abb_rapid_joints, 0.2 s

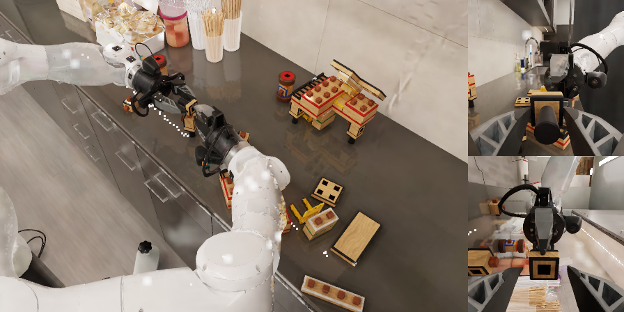R joints -5 -61 -26 -68 -20 -38 -38, 504 90 161, 9 100 0, 2 0 100, 44. L joints 16 -38 9 -63 -91 -22 -70, 508 122 160, 16 -99 0, -99 -16 1, 30. Camera 133 -458 807, 42 46 -78, 74 -67 0
T_ROB_R: MoveAbsJ [-4.9,-61.1,-26.2,-68.4,-19.8,-38.4,-38.1], vmax, fine, tool0;
T_ROB_R: g_MoveTo 43.7;
T_ROB_L: MoveAbsJ [15.6,-37.9,8.5,-62.7,-90.7,-21.7,-70.1], vmax, fine, tool0;
T_ROB_L: g_MoveTo 30.4;

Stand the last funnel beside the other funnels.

T_ROB_R: MoveAbsJ [-5.0,-62.1,-26.1,-67.9,-19.1,-37.9,-37.4], vmax, fine, tool0;
T_ROB_R: g_MoveTo 44.3;
T_ROB_L: g_MoveTo 0.0;
